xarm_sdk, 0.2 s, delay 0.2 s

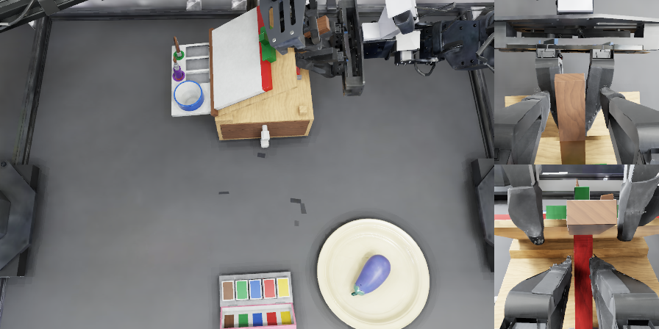R 233 -60 149, 1 100 -8, 100 -1 -1, 13. L 232 -84 203, 1 -56 -83, -100 -1 0, 38. Camera -116 8 679, 30 1 -95, -1 -100 -1
right.set_servo_cartesian([232.8, -59.9, 149.0, -174.1, -85.3, 83.4])
right.set_gripper_position(179)
left.set_servo_cartesian([231.5, -84.5, 203.2, 179.9, -34.4, -89.2])
left.set_gripper_position(515)

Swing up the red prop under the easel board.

right.set_gripper_position(0)
left.set_servo_cartesian([228.6, -68.3, 228.2, 179.7, -34.7, -89.1])
left.set_gripper_position(519)
